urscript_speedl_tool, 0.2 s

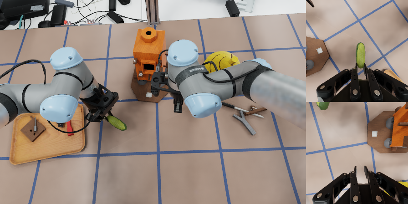R 61 707 315, 2 100 -1, 14 1 99, 30. L -214 711 273, 13 98 -16, -55 -6 -84, 23. Camera 798, -5 91 42, 100 5 0

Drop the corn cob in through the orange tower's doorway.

speedl(in_tool([-0.056, 0.010, 0.001, 0.00, 0.00, 0.00]), a=5) # right
rq_move(169) # right
speedl(in_tool([0.011, -0.010, -0.006, 0.06, -0.07, -0.19]), a=5) # left
rq_move(255) # left
